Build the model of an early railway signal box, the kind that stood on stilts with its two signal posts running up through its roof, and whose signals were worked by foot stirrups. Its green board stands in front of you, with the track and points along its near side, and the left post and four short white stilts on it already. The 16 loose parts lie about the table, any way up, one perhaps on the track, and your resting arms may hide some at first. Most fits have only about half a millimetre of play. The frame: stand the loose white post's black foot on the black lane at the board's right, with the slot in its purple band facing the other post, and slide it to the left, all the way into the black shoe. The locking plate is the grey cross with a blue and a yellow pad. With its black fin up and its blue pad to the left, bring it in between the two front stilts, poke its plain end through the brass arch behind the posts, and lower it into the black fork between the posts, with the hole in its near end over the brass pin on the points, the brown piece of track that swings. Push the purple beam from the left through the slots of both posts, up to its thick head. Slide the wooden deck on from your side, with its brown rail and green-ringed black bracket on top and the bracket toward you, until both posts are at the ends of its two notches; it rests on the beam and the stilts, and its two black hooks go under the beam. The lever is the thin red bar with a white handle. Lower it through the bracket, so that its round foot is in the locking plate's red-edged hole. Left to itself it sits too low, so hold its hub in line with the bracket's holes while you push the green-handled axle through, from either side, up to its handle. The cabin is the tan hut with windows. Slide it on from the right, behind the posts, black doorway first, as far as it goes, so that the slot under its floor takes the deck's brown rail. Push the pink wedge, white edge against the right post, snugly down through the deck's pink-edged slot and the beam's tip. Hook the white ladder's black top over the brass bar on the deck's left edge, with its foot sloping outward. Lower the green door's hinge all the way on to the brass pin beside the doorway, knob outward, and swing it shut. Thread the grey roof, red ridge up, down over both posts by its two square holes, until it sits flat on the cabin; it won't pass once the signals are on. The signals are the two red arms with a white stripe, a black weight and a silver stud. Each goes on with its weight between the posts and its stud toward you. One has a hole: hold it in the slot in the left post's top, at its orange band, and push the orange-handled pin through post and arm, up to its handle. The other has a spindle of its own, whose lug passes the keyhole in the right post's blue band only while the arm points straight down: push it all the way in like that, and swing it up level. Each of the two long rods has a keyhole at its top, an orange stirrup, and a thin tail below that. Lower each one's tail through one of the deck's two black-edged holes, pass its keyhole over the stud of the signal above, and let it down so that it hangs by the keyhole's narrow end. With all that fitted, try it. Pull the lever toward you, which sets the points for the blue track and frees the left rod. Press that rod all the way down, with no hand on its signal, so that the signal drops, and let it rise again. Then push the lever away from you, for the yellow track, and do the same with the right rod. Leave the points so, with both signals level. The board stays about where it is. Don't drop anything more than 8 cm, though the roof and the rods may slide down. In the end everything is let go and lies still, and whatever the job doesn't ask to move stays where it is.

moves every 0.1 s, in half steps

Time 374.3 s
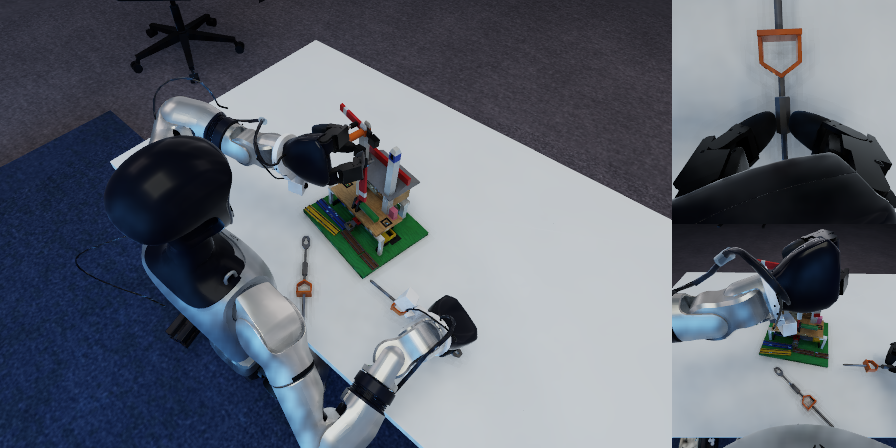C553 R540686330480595523573500568010e497663280 L508625385578514561562498421018e428623405

L515500492518504500490
L515502492518504500490
L516500490520506501490
L519502487522506500490
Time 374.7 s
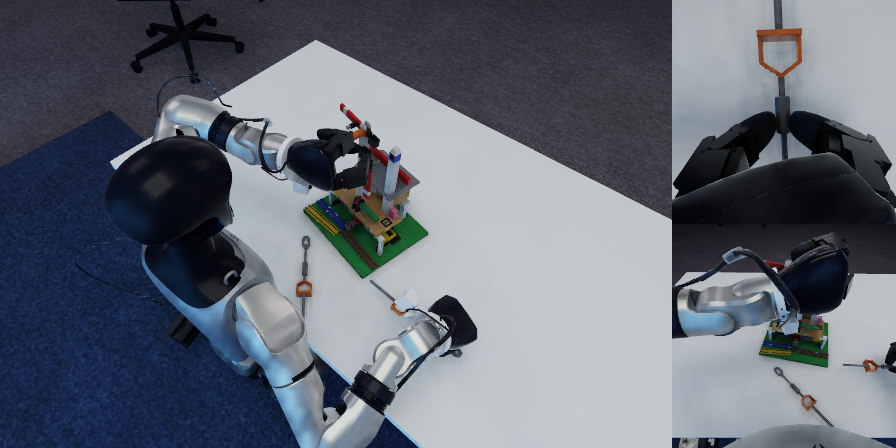C553 R540686330480595523573500568010e497663280 L510626384580507560559508420018e430622405

L519502489521506499490
L512502493513504500490
L506500496
L504500497
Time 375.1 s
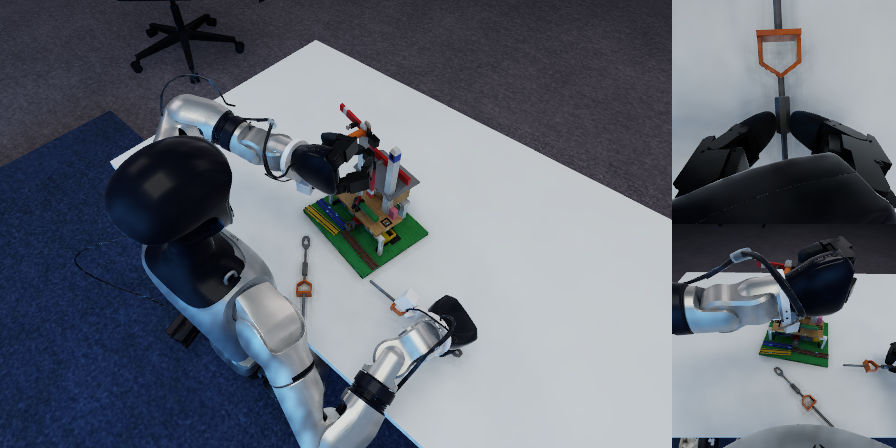C553 R540686330480595523573500568010e497663280 L511626383581502559558514420018e432621405

L504500497
L504498497
L504498497
hold
hold
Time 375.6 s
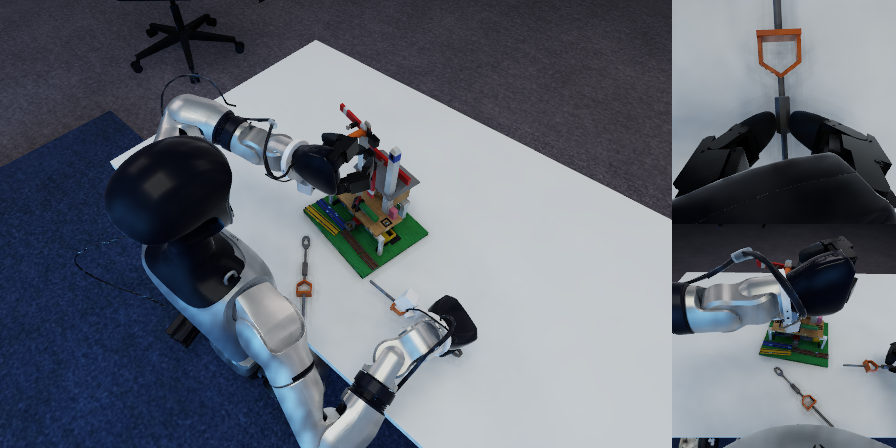C553 R540686330480595523573500568010e497663280 L512626383581502558558514419018e432621405

hold
hold
L505500504
L510500507497502501490
L510500507
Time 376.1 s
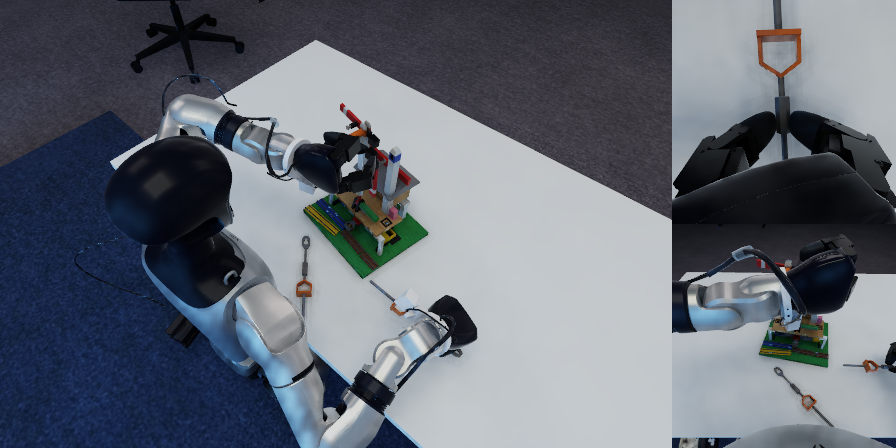C553 R540686330480595523573500568010e497663280 L513626383582502558557514419018e433621404

L508502506
L507502508
L507502508
L509502509498500504490
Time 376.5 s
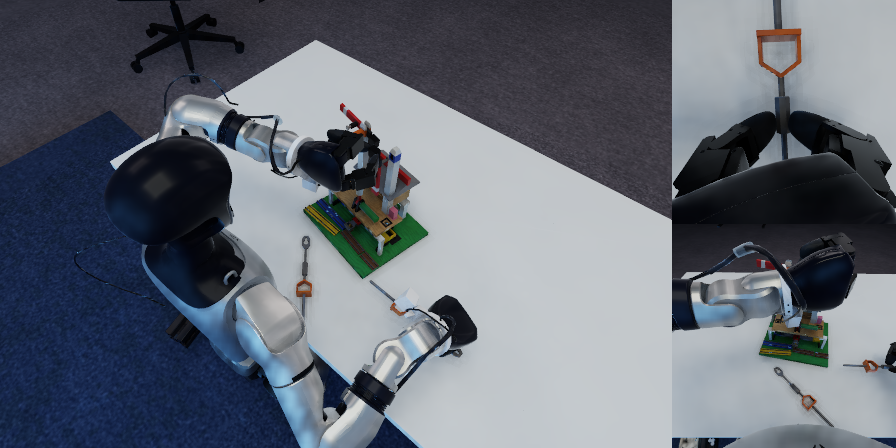C553 R540686330480595523573500568010e497663280 L514626384582502557557514419018e433621404

L506504505
L503504504
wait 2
L500502500
L500502500
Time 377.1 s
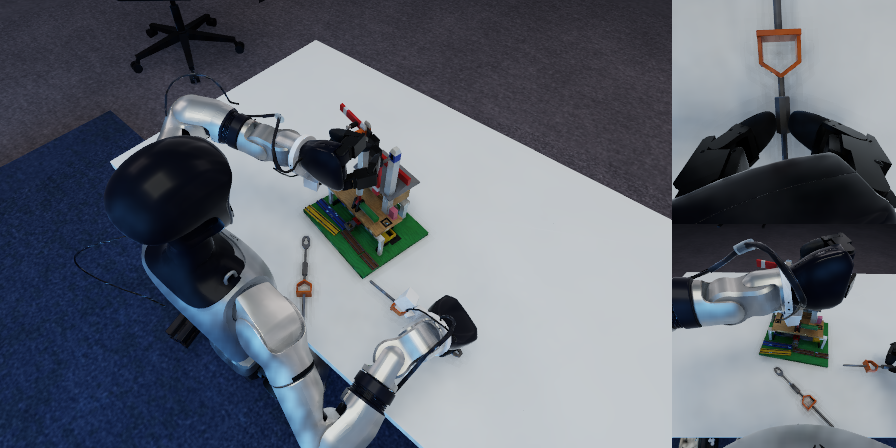C553 R540686330480595523573500568010e497663280 L515626385582503557556514419018e434621404

L504502502
L505502503
L507502503
L506502505
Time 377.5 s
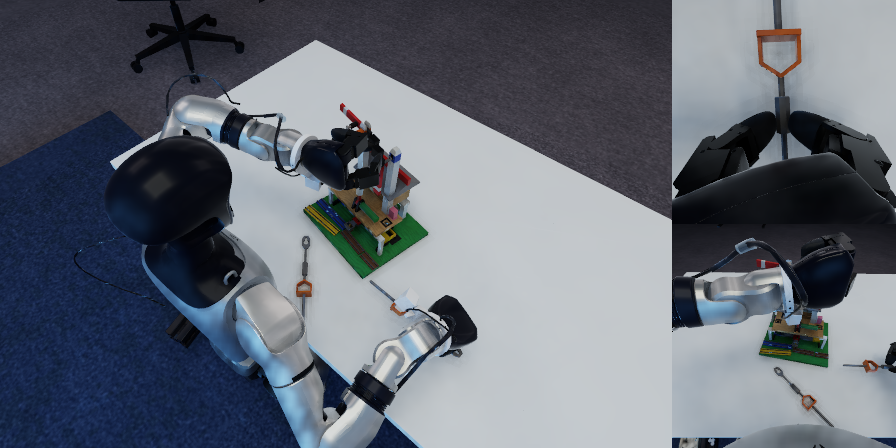C553 R540686330480595523573500568010e497663280 L515626385582504557556514419018e434622404

L508502506
L507500508
L508500506
L506500505
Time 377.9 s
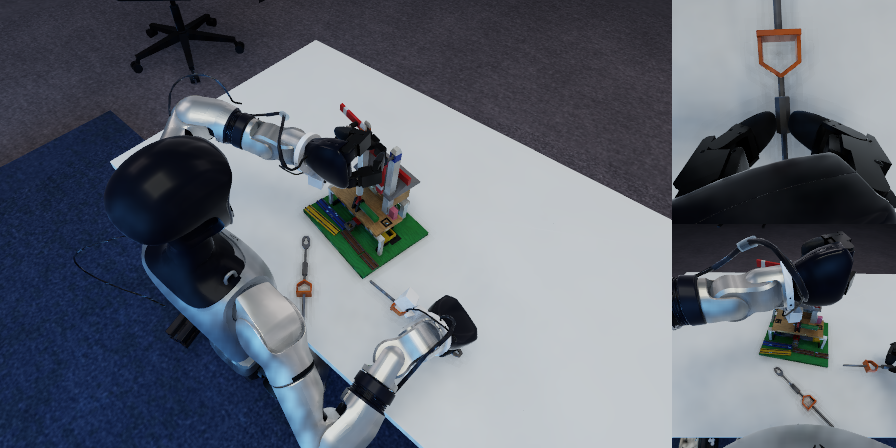C553 R540686330480595523573500568010e497663280 L517626386582504557556514419018e435622404

L505500503
hold
hold
hold
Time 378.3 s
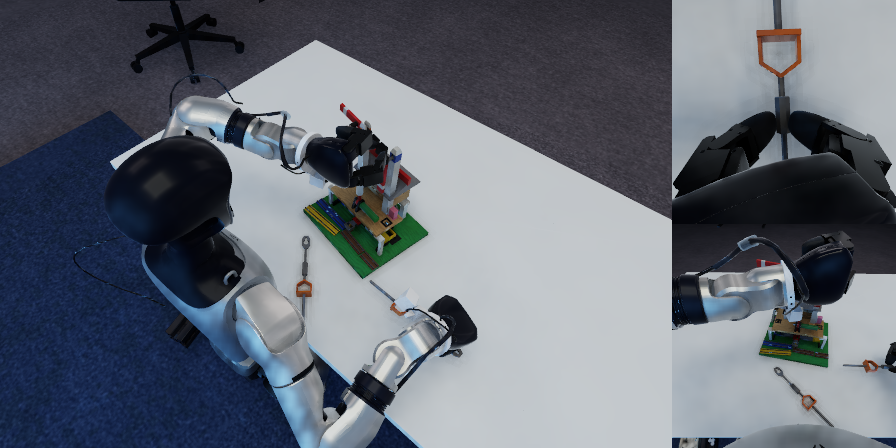C553 R540686330480595523573500568010e497663280 L517626387582504558557514419018e436622404

hold
L505500503
L508500506
L511500510
L514500509
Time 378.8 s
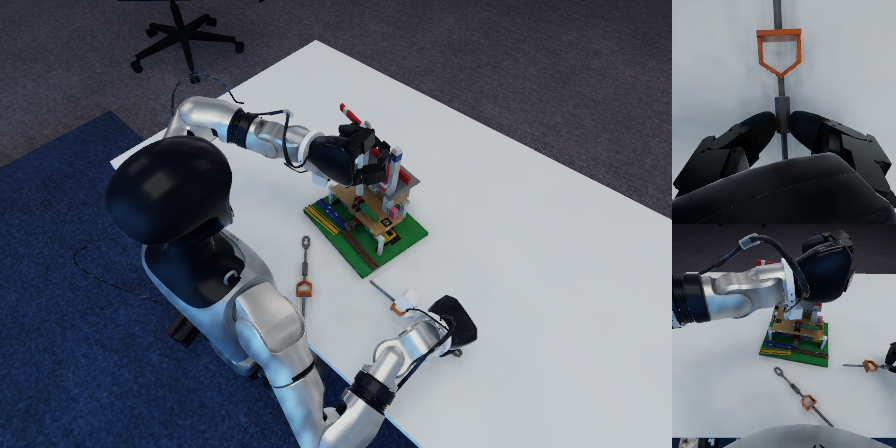C553 R540686330480595523573500568010e497663280 L519626388582504557556514419018e437622404

L510500507
L508500506
L510498507
L508498506
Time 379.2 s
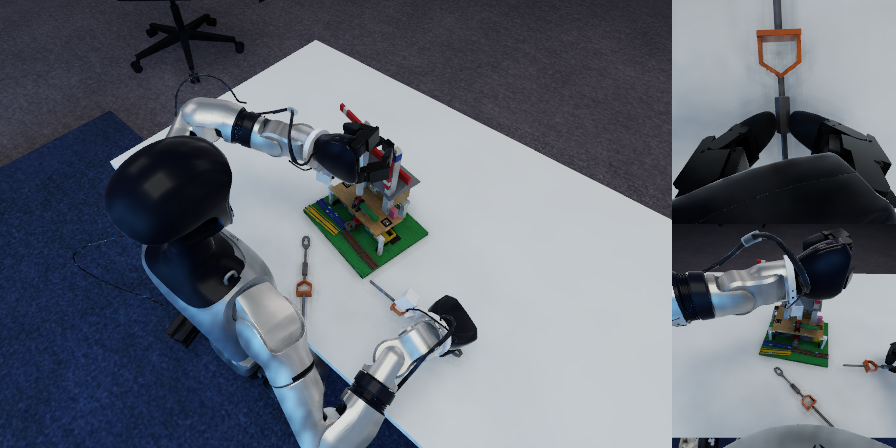C553 R540686330480595523573500568010e497663280 L521626389582504557556514419018e438622404

L503500504
L500500500
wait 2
L498500504492500494490
L497500505484500488490
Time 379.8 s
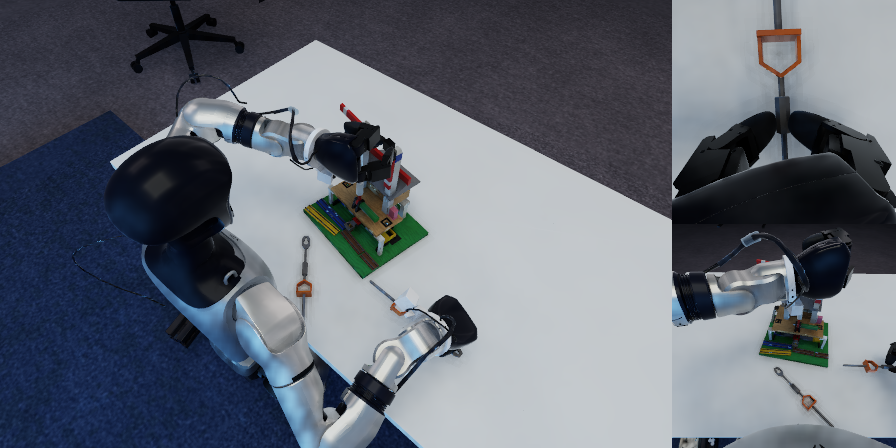C553 R540686330480595523573500568010e497663280 L521626390582504557557511418018e438623404

L497500507475500482490
L495502506474500481490
L493502506472502480490
L493504506472502480490
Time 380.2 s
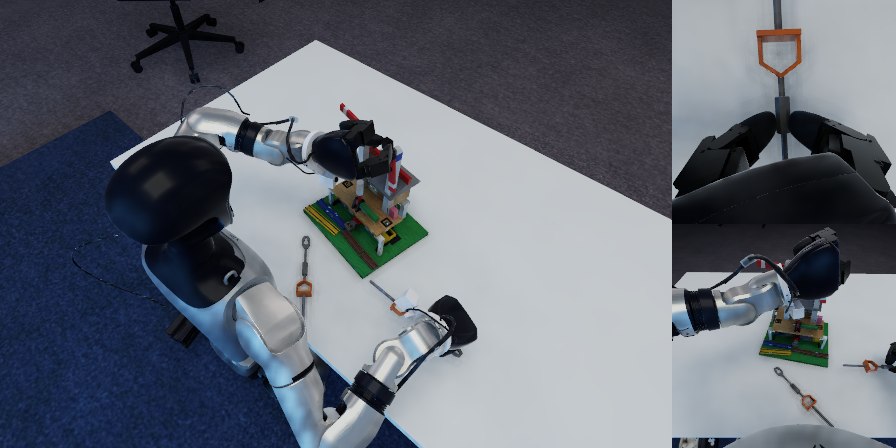C553 R540686330480595523573500568010e497663280 L520626391582503557557491418018e438629405

L495502502482502487490
L498500499492500494490
hold
hold
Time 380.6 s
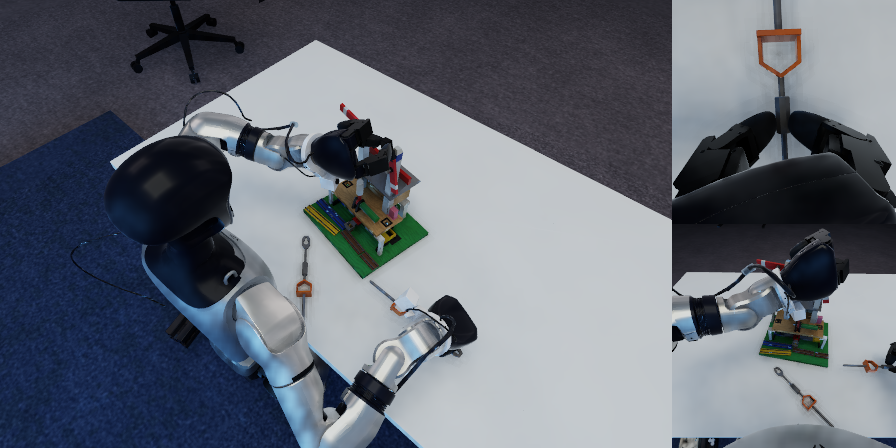C553 R540686330480595523573500568010e497663280 L519627392582503557556485419018e438631405

hold
hold
hold
hold
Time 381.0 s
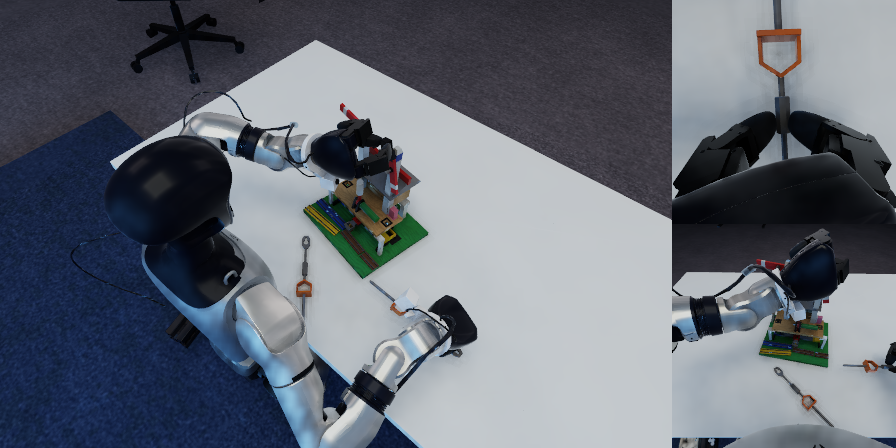C553 R540686330480595523573500568010e497663280 L519627392582503557556484419018e438632405

L496502500486502491490
L494504504474502481490
L492506507467502476490
L492506507466500475490
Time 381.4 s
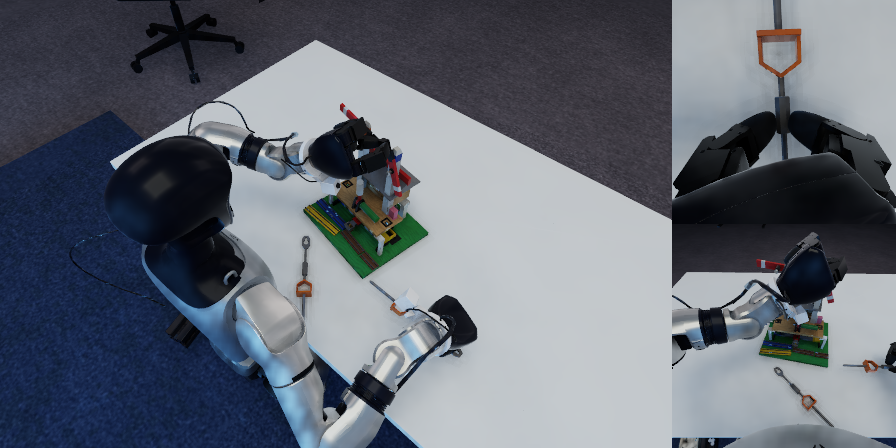C553 R540686330480595523573500568010e497663280 L518627393583503556553466423018e439638405

L493508506466500475490
L495508506466502475490
L495510506466502475490
L496510505466502475490
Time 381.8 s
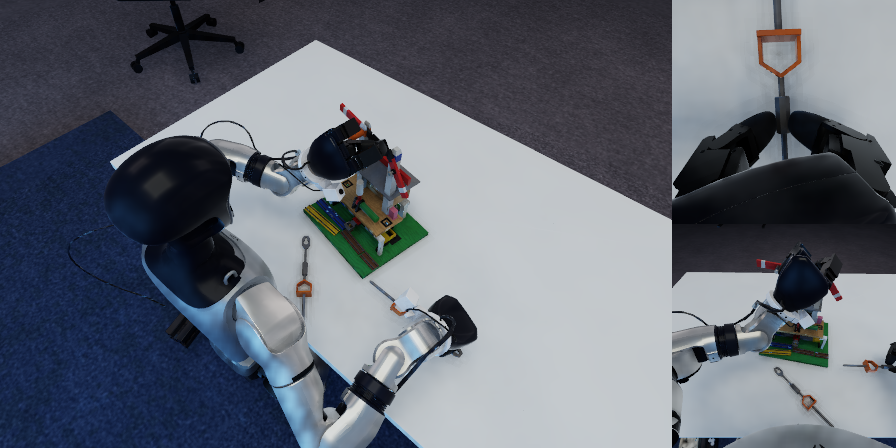C553 R540686330480595523573500568010e497663280 L517629394583502556546441434018e441647402

L496510505466502473490
L496510503468502474490
L497510501469502476490
L497510501471502477490
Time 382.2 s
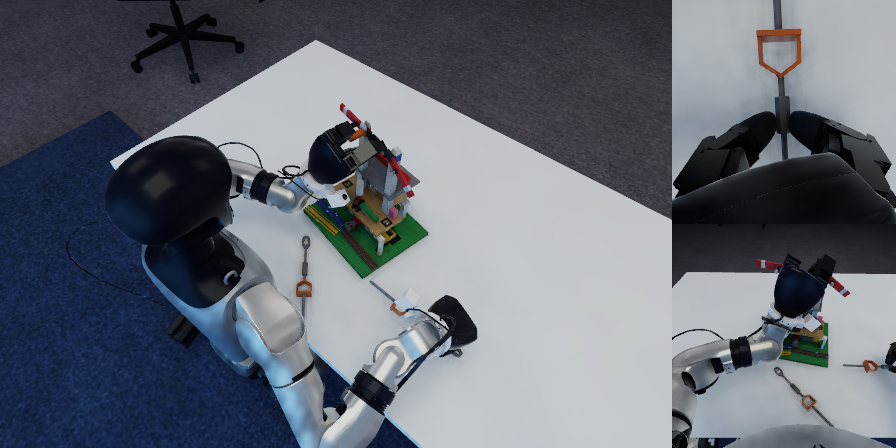C553 R540686330480595523573500568010e497663280 L516630396583500555535422448018e443655398

L498508499475502482490
L500506500481502484490
L501504498489502490490
L499500497
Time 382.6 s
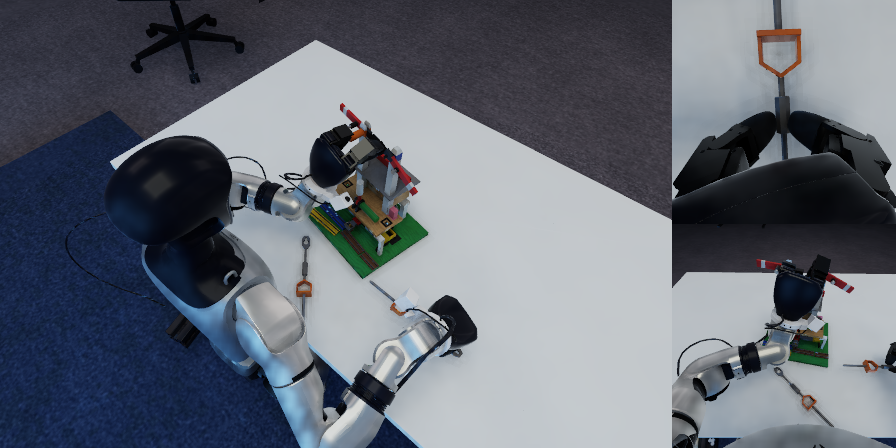C553 R540686330480595523573500568010e497663280 L515632397583500555528413458018e445659395

L500500496
L499500493
L499500493
L500500491
L501500494
L501500494
L501500494
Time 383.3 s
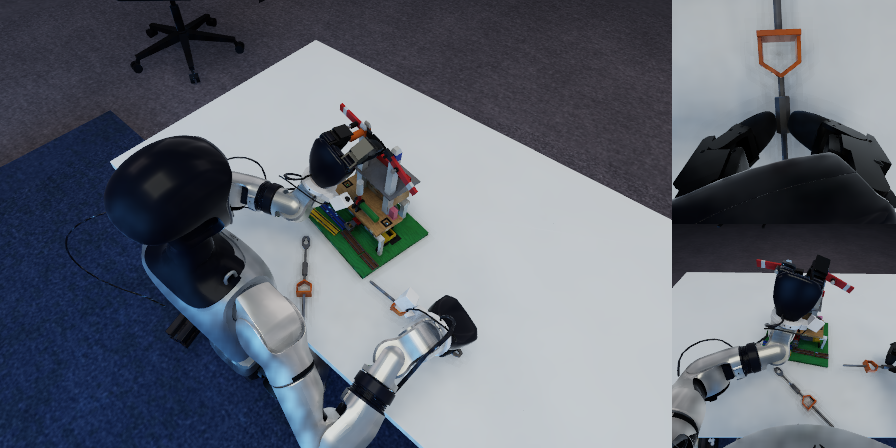C553 R540686330480595523573500568010e497663280 L515632397583500555527413458018e445659395

L500500496
hold
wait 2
L501500498502500501515
L501500498502500501515
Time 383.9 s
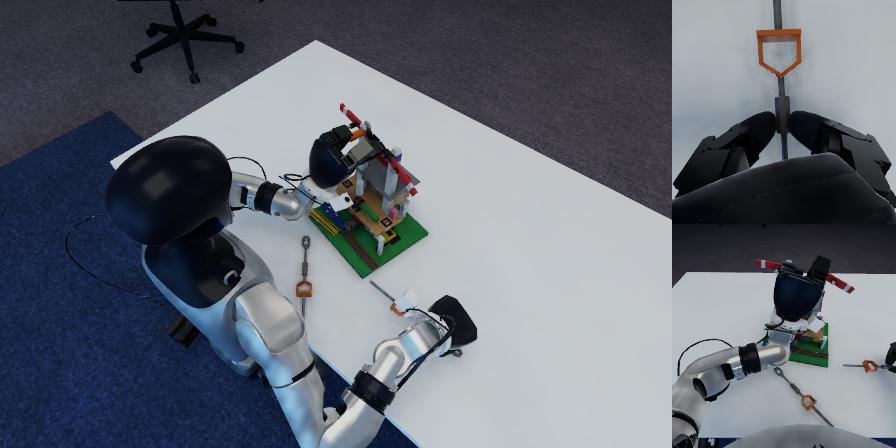C553 R540686330480595523573500568010e497663280 L515632396584500555527413458018e445659395

L501500498502500501511
L500498500500500500507
L500498500500500500506
L499498502500500500505
L501498503500498500505
L501498503500498500505
